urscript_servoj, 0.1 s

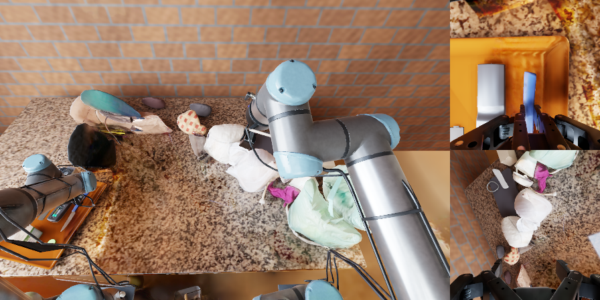R joints 100 -112 93 -103 -89 -59, 407 -134 527, 52 12 -85, -81 37 -45, 87. L joints 105 -76 124 -138 -90 -150, 416 603 36, 0 0 -100, -25 -97 0, 18. Camera -75 -48 998, 64 -2 -77, -2 -100 2
servoj([1.7530, -1.9519, 1.6237, -1.8050, -1.5523, -1.0285]) # right
rq_move(2) # right
servoj([1.8378, -1.3280, 2.1575, -2.4030, -1.5637, -2.6207]) # left
rq_move(204) # left

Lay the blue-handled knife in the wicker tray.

rq_move(0) # right
servoj([1.8383, -1.2994, 2.1671, -2.4395, -1.5645, -2.6192]) # left
rq_move(254) # left
